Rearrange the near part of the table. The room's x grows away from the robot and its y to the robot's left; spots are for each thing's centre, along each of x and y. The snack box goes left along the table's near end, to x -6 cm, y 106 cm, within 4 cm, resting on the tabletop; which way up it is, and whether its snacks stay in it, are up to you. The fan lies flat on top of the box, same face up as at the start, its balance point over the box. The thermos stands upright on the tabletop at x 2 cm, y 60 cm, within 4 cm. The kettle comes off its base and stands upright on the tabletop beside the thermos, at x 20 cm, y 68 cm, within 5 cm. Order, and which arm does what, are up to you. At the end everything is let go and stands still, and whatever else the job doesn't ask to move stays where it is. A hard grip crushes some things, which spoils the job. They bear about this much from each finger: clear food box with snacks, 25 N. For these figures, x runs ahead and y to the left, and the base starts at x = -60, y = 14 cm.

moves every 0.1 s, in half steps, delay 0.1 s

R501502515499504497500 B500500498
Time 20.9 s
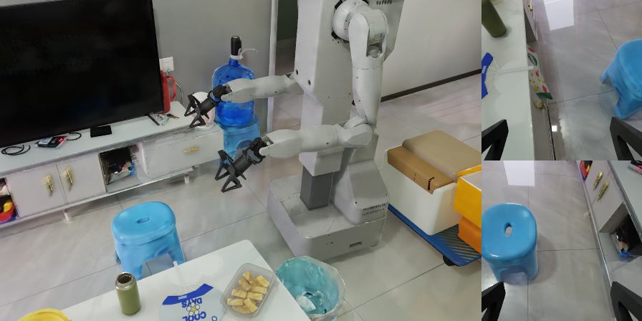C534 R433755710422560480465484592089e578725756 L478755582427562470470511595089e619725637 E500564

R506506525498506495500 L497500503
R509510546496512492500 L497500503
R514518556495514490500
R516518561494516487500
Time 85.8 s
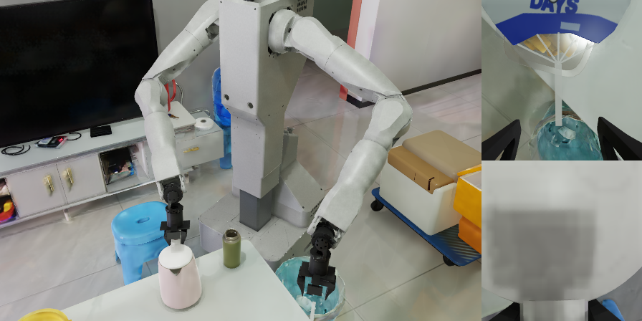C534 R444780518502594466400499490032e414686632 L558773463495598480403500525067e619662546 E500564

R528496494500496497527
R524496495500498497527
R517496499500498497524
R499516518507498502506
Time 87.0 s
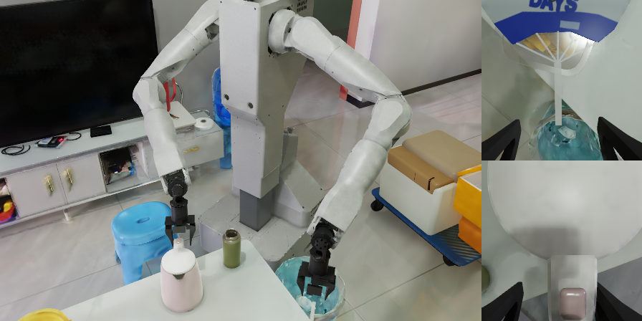C534 R449770519504594466401500488058e410684634 L558773464495598480403500525067e619662545 E500564

R480410533
R469420536500500500510e437448530
R461432537501502502510e437440526
R459440526498502504510
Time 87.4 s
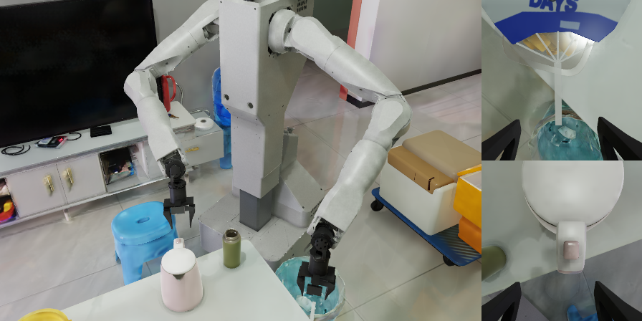C534 R447756527506594467401502488066e401678640 L558773464495598480403500525067e619662545 E500564

R462446516497502502506
R481472512e476470508
R492490506e487478500
R494494499
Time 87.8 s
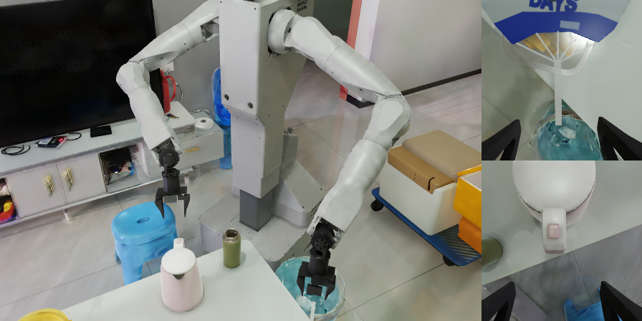C534 R442751530504594466401500489071e395673643 L558773464495598480403500525067e619662545 E500564

R494490495
R496494498
R496494498
R498494497
R498494497
R499496498
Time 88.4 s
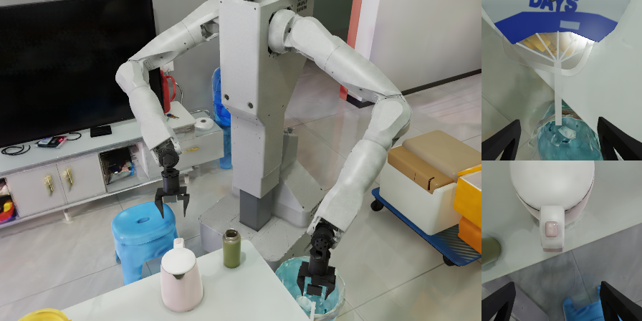C534 R442750529504594466401500489071e394672643 L558773464495598480403500525067e619662545 E500564

hold
hold
hold
hold
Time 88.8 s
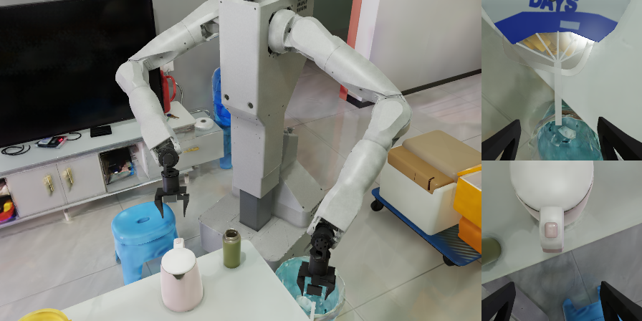C534 R442750529504594466401500489071e394672642 L558773464495598480403500525067e619662545 E500564

hold
hold
hold
hold
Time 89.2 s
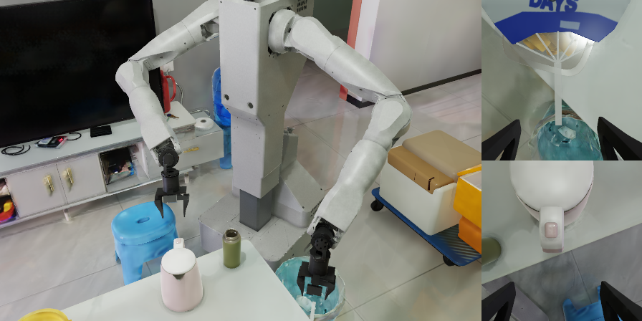C534 R442750529504594466401500489071e394672642 L558773464495598480403500525067e619662545 E500564

hold
hold
hold
hold
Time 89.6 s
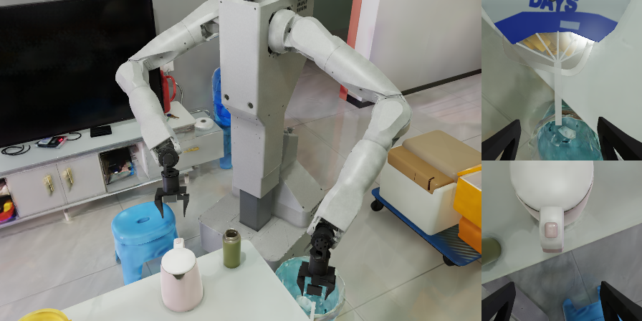C534 R442750529504594466401500489071e394672642 L558773464495598480403500525067e619662545 E500564

done
